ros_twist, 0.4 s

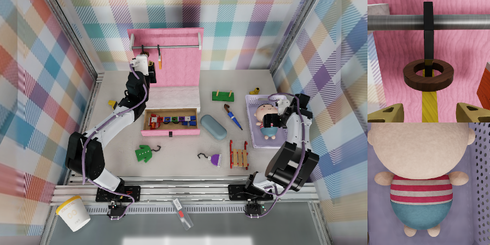R 299 -454 139, 41 -13 -90, -7 -99 12, 92. L 483 165 352, 100 1 1, 1 -100 1, 37. Camera -161 1 954, 50 0 -87, -1 -100 -1

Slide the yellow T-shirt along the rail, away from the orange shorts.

right_twist: {linear: {x: 0.000, y: 0.000, z: 0.000}, angular: {x: 0.00, y: 0.00, z: 0.00}}
right_gripper: {position: 0.093}
left_twist: {linear: {x: -0.001, y: 0.000, z: 0.000}, angular: {x: 0.00, y: 0.00, z: 0.00}}
left_gripper: {position: 0.038}
